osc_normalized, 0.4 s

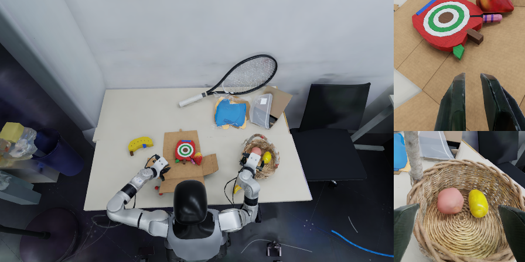R 302 -318 157, 75 -53 -38, -56 -83 5, 73. L 308 123 84, 49 -60 -63, -81 -59 -7, 13. Camera -118 -13 1174, 50 -2 -86, -5 -100 -1

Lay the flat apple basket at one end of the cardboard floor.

[0.000, 0.000, 0.000, 0.000, 0.000, 0.000, -0.80, 0.031, -0.145, -0.004, -0.057, 0.059, 0.365, 0.42]
